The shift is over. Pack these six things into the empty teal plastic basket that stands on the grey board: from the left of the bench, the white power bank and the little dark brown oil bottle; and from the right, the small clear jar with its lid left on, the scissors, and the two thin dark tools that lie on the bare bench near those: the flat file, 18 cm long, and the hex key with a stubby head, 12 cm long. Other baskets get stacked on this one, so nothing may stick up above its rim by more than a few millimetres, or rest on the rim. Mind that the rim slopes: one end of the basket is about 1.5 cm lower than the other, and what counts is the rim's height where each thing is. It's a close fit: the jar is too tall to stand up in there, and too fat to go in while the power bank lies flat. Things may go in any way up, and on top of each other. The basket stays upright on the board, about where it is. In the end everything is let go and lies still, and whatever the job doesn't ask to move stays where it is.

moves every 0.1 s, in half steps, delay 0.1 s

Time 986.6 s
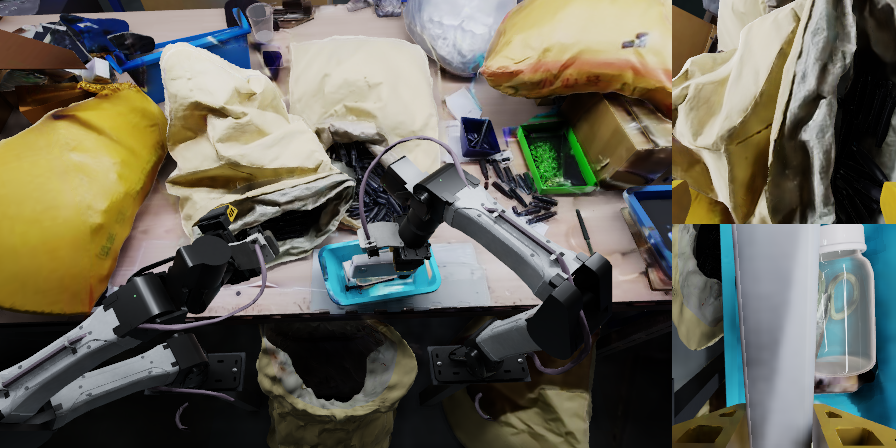C560 R525690336476597494486503599024 L452664346525546585544573447084

L503530496487502505500
L504532495488502507500
L503532496489502509500
L503532496489502509500
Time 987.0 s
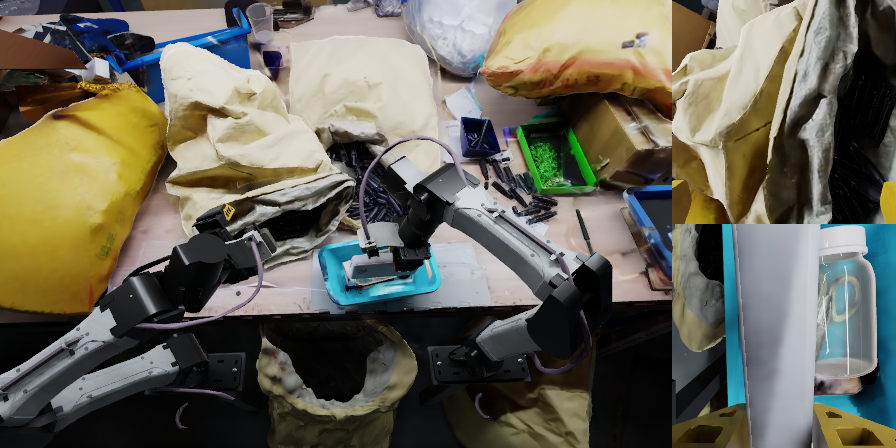C560 R524690336475597494486503599024 L452664345525547584546571446084

L503532496490504510500
L503528498491502508500
L502522499494502506500
L500516500496500505500
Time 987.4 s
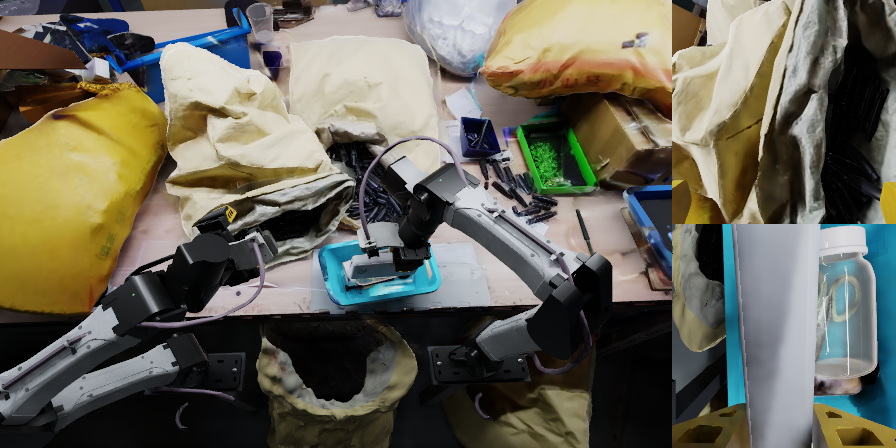C560 R524690336475597493486503599024 L453666345525551582543570444084

L498512501
L498510501
L498510501
L499508498
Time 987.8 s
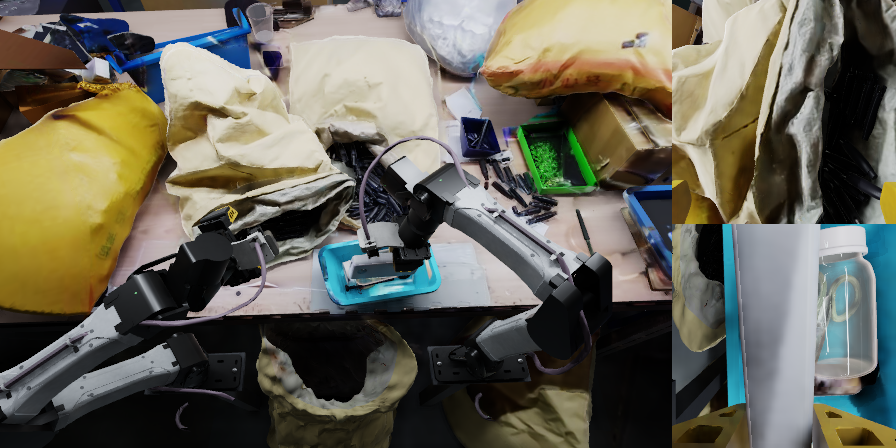C560 R524690336475597493486503599024 L453667345525551582543570443084

L499508498
L499508498
L500506500
hold
hold
